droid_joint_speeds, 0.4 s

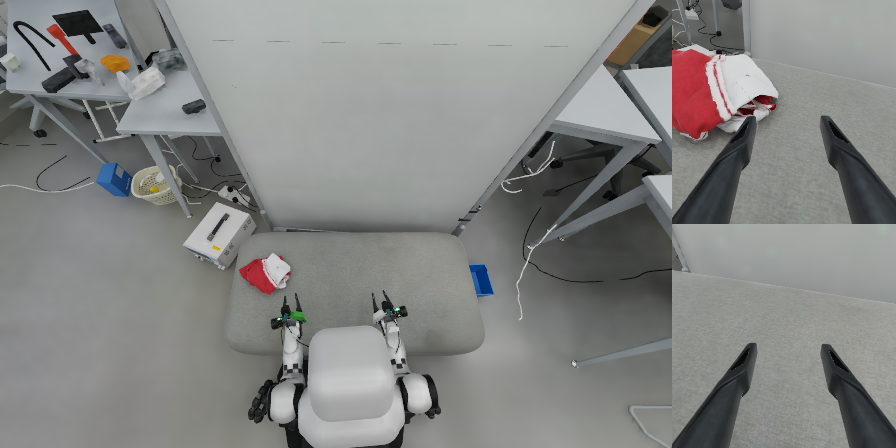R joints 0 -3 0 5 0 9 1, 321 -151 116, 97 16 -21, 17 -98 3, 41. L joints -3 4 1 6 -12 5 2, 330 205 125, 98 11 -19, 14 -98 12, 41. Camera 72 14 1241, 46 -1 -89, -6 -100 -2

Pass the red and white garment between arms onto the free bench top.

[0.00, 0.00, 0.00, 0.00, 0.00, 0.00, 0.00, 0.00, -0.19, 0.05, 0.12, 0.23, -0.78, 0.21, -0.04, 0.00]
